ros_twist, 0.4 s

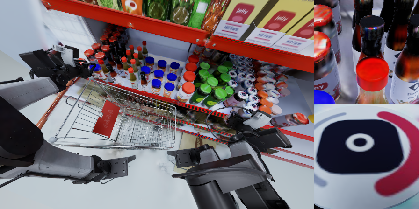R 166 -474 125, 75 -56 -36, -60 -80 -2, 57. L 514 299 194, 87 -40 -31, -42 -91 -1, 53. Camera 57 1 555, 44 -10 -89, -12 -99 6

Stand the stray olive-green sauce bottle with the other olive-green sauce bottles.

right_twist: {linear: {x: 0.139, y: -0.061, z: -0.014}, angular: {x: 0.00, y: -0.01, z: 0.13}}
right_gripper: {position: 0.016}
left_twist: {linear: {x: 0.041, y: -0.015, z: -0.049}, angular: {x: -0.08, y: -0.16, z: 0.07}}
left_gripper: {position: 0.053}
